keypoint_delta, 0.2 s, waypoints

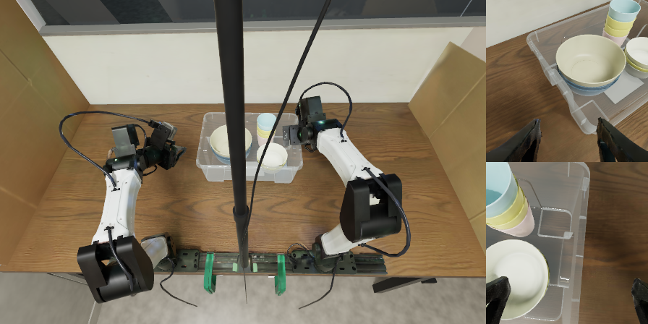R 188 686 578, -3 79 61, 100 -2 6, 93. L -227 642 501, 48 52 70, 83 -1 -56, 45. Camera 882, -2 83 56, 100 2 0

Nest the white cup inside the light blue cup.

R544512452533496531538499472 L500500500504500497496500503
